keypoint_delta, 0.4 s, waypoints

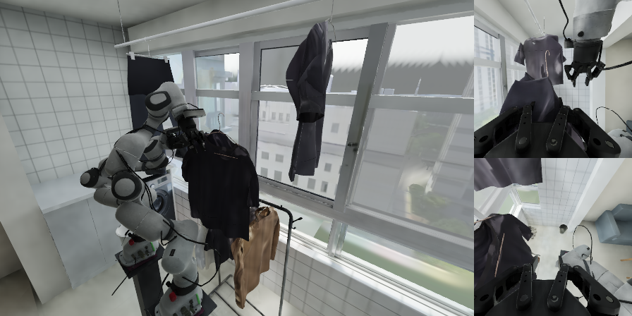R -176 295 888, 44 82 -37, -56 -7 -82, 50. L -242 318 1078, 85 -13 -50, -50 5 -86, 50. Camera 2101, 0 35 94, 100 -1 0

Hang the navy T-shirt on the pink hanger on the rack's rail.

R500501499498498497503500505 L551551485494494507462502433
